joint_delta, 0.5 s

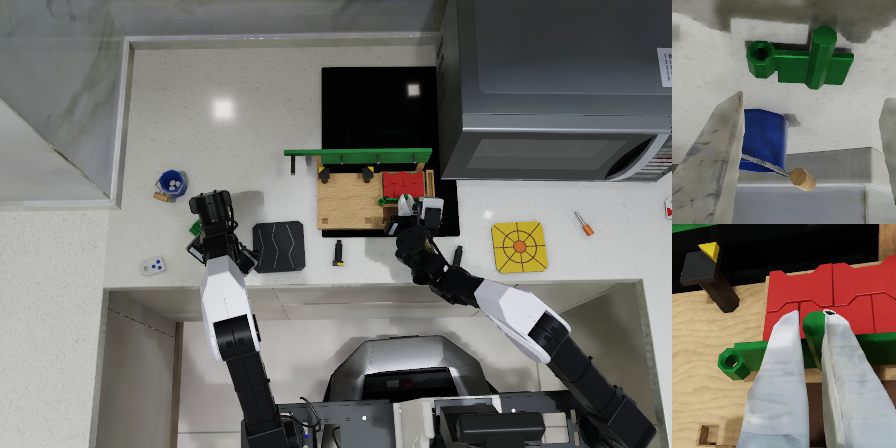R joints 48 149 -94 -27 -39 36, 479 58 80, 93 10 -35, 0 -96 -28, 13. L joints 14 131 -78 12 12 146, 428 490 46, 36 35 -86, -76 65 -5, 55. Camera 59 219 1336, 28 -1 -96, -3 -100 0

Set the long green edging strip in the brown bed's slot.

R501519504486494501487 L500500500500500500501
